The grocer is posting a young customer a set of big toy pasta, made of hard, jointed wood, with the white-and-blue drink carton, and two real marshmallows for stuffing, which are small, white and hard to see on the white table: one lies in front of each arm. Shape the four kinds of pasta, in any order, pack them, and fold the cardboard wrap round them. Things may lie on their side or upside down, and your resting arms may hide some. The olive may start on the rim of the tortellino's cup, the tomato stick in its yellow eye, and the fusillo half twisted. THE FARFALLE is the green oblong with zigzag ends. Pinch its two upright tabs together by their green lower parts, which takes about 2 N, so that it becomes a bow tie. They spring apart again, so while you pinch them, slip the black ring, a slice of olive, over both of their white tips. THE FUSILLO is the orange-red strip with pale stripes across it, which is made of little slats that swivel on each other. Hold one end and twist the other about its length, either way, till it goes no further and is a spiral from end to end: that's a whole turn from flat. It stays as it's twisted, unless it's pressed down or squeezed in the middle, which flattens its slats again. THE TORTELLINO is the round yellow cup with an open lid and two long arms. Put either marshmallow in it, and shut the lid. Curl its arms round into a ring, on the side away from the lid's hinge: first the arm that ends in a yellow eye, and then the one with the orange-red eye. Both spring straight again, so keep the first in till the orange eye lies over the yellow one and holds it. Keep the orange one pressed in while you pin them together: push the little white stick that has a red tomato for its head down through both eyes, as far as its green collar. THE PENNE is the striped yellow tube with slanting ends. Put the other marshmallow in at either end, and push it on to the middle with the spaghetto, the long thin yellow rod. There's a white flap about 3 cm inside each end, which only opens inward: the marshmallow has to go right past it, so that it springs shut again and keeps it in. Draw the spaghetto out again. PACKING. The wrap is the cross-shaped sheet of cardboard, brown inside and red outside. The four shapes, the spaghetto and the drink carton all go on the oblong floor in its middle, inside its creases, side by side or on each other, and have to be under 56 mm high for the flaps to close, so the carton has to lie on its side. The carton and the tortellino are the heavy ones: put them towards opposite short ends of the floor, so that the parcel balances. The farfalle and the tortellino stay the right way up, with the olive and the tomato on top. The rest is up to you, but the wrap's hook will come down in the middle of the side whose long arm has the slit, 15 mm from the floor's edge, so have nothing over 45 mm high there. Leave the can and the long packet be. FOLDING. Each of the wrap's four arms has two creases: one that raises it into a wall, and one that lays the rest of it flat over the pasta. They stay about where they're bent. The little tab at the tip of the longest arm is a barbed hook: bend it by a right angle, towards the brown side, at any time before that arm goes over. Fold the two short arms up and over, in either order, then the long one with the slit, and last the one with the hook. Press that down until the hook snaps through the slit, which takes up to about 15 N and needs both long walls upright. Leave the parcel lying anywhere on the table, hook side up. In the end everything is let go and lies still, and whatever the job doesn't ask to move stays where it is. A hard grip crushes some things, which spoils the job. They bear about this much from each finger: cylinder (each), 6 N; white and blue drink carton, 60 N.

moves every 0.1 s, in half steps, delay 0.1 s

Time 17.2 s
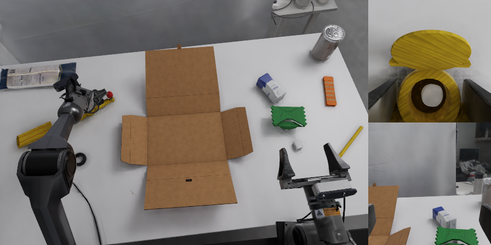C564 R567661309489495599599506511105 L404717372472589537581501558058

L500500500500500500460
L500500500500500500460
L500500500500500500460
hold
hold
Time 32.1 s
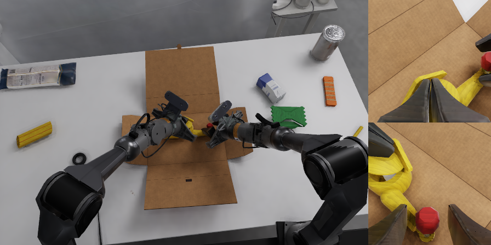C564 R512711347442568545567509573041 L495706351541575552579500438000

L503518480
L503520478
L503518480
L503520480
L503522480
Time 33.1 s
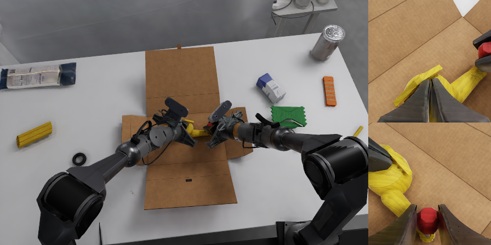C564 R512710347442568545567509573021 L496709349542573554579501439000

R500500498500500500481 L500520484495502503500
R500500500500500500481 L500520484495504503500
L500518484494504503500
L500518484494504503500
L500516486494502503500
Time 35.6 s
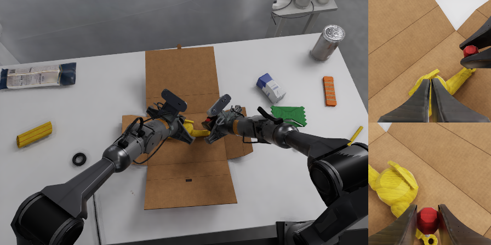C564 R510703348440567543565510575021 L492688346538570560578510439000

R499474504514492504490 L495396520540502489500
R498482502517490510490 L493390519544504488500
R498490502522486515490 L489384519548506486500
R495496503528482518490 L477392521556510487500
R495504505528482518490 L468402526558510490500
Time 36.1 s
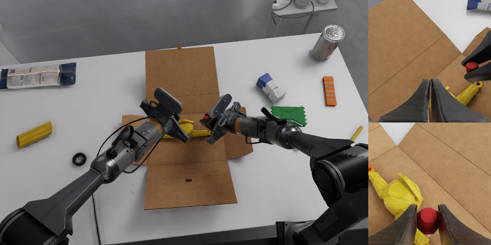C564 R508699348429554545556505582021 L489675348543552574575524439000

R497506504524486515490 L464450525546516490500
R499506504519490511490 L467490522531522492500
R502504500511494506490 L476522513513526492500
R502504498 L487542506499526492500
R505506497 L493550505491524491500
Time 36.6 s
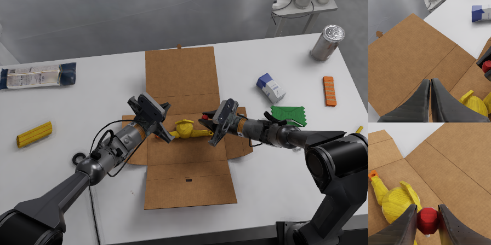C564 R507699349423545546551499586021 L483681350553544573568530433000

R505508497 L499524506495516491500
R506508497 L499526506491514491500
R504506499 L497532508487514492500
R504502501 L493546509481516491500
L494542511483516492500
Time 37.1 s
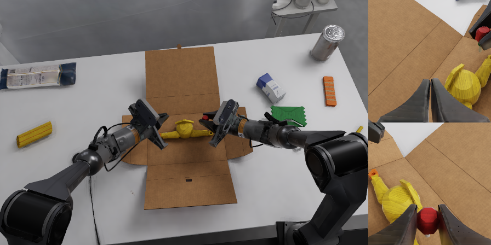C564 R508700349423545546551499586021 L480697348560553560561518423000

L498528516485514490500
L500514516489512490500
L502504516493510491500
L502498516497510492500
L504488517501506492500
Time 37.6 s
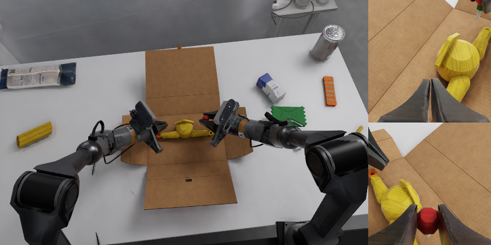C564 R508700349424545546551499586021 L479709347565560547555505417000

L504484519501504492500
L504482519503504492500
L501482520501504492500
L502484518501504494500
L502484518501504494500
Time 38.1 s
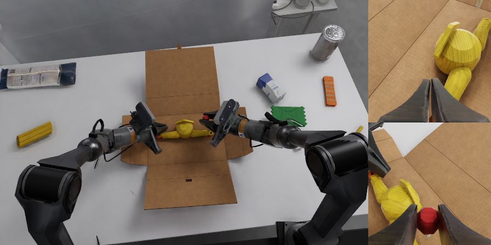C564 R508700349424545546551499586021 L479712347567561543553501415000

L502480518503504494500
L502476518505504493500
L503470521507502493500
L503468521509502493500
L503466521509502495500
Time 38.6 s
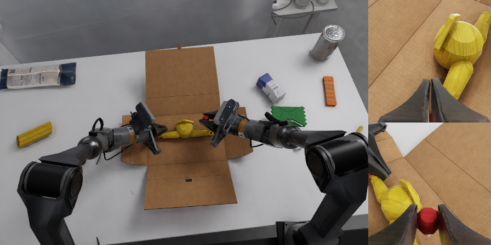C564 R508700349424545546551499586021 L478714347568562540552499415000

L504466519509502495500
L502472514507500495500
L503480508
L501486506
L501490504
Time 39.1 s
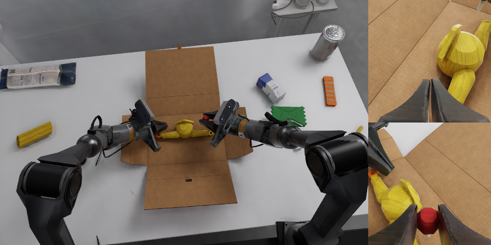C564 R508700349424545546551499586020 L479711349569559542551500414000

L499494504
hold
hold
hold
hold
R500512500500502502490 L500508502
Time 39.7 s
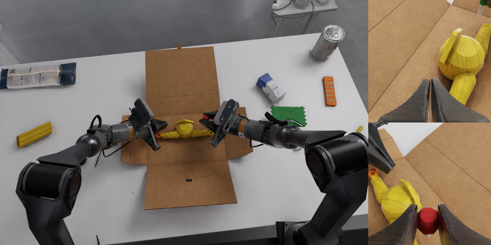C564 R508700349423545546551499586020 L479710350569558542552501414000

R500524498 L502516502
R500538498 L502528502
R502542500500506502490 L502540502
R504534488 L500542488
R503526476 L500536474
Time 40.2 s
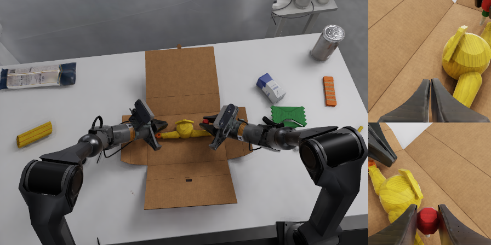C564 R509707348424545547553501585020 L479713351569558544553501415000

R500514458 L498528455
R496506443 L496522443
R484500439 L502516438
R474496440 L509516435
R464496451 L516516440
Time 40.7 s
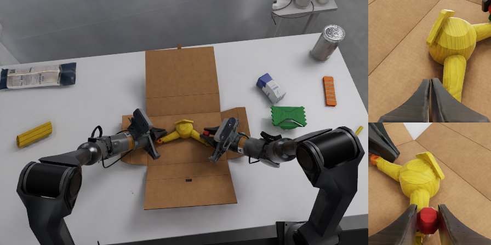C564 R507709337424545547553501585020 L478715342569557544553501415000

R460496464 L523512447
R471496478 L520510460
R478496487 L520508468
R481496491 L520510470
R484494496 L520512472
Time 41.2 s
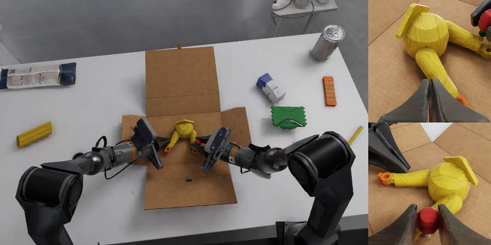C564 R501709332424544547553501585020 L482715336570556544553501415000

R486496496 L515514476
R488496500 L511514477
R488496502 L511514479
R487494504 L513514478
R487494506 L513516478
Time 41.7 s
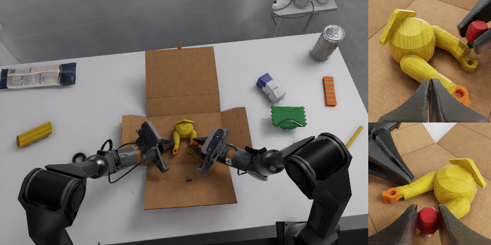C564 R499709330424545547553501585020 L486714334570556544553501415000

R489496507 L509516481
R493494507 L502516484
R495494505 L498516486
R495496505 L498516486
R495494507 L498516486
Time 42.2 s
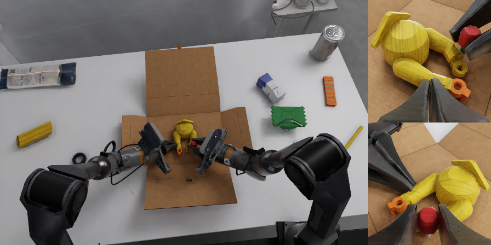C564 R498709331424545547553501585020 L487715333570556544553501415000

R495494505 L498516486
R497496504 L497512490
R500496502 L499508494
L501504496
hold
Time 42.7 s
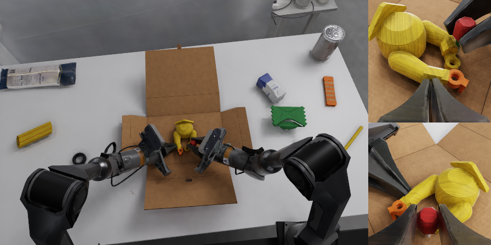C564 R498709331425545548554500584020 L487716332569558543552501415000

hold
hold
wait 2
R498500502 L505500497
L507500493
L513500494500500498500
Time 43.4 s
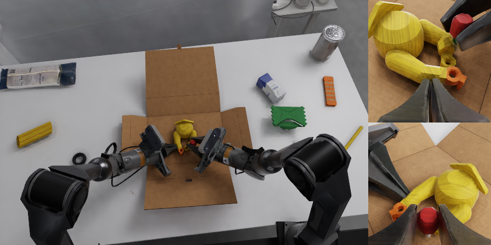C564 R497709331424544548554500584020 L487717331569558542552501415000

L515498496
L514498500
L514498500
L514498502
L508500503
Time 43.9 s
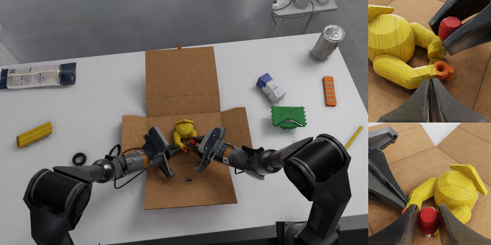C564 R497709331424544548554500584020 L490716329570558542552500414000

L503498505
L501498506
L501498506
L501498506
L501498506
L501498506
L501498504
L501498504
hold
